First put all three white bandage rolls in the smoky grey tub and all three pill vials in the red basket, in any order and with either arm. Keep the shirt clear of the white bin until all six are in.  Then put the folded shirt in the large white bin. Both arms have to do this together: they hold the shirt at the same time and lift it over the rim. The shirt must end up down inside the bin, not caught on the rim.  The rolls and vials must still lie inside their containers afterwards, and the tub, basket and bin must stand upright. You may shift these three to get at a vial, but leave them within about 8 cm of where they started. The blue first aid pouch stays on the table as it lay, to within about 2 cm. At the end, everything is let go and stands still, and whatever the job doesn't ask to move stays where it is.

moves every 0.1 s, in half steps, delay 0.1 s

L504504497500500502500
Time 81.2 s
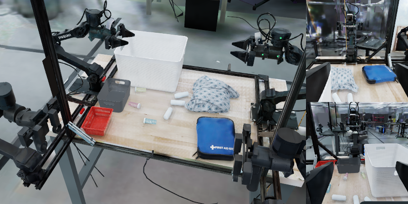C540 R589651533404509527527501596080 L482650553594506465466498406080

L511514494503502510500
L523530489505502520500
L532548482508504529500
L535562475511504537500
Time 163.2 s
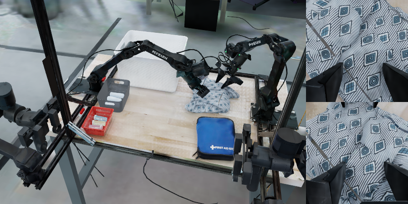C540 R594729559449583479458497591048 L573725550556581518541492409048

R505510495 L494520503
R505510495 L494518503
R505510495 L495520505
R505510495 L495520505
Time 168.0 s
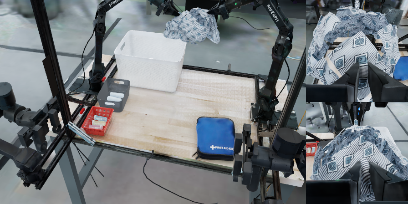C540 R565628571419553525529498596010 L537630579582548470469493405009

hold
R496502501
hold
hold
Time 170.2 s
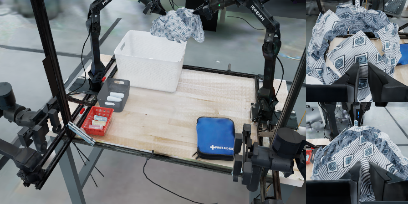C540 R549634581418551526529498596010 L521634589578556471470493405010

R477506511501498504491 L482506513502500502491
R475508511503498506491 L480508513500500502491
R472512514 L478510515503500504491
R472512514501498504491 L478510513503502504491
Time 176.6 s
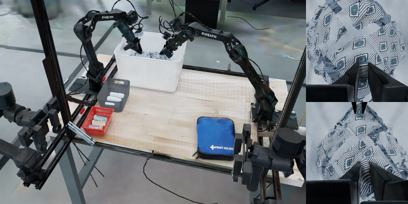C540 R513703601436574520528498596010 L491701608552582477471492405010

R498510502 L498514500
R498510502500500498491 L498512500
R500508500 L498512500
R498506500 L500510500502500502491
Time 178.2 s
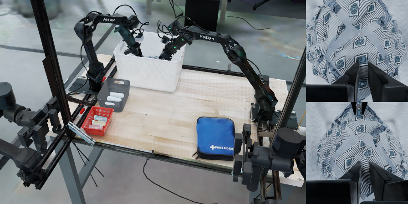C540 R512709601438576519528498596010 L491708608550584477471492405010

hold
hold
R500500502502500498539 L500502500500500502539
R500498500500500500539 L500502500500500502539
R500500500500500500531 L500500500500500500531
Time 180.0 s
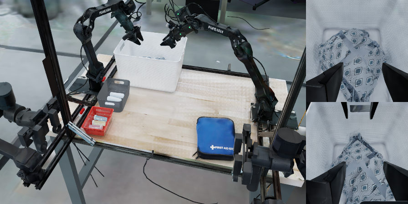C540 R515680599426563522527498596047 L491679608559577476471492405048

R511448494504500514500 L503446496497500492500
R504484499 L502482498
hold
hold
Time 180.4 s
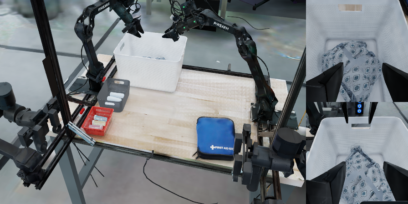C540 R516672599422558524528498596047 L492672607562574475471492405048

hold
hold
hold
hold
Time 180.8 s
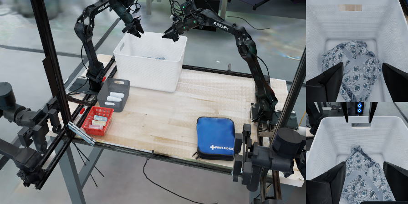C540 R516673599422558524528498596047 L492672607562574475471492405048

hold
hold
hold
hold
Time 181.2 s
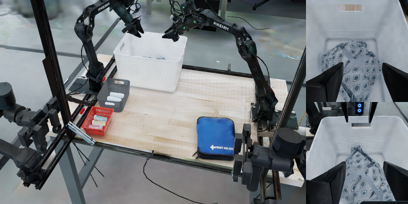C540 R516673599422558524528498596047 L492672607562574475471492405048

hold
hold
hold
hold
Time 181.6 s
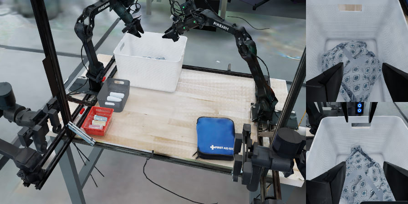C540 R516673599422558524528498596047 L492672607562574475471492405048

done
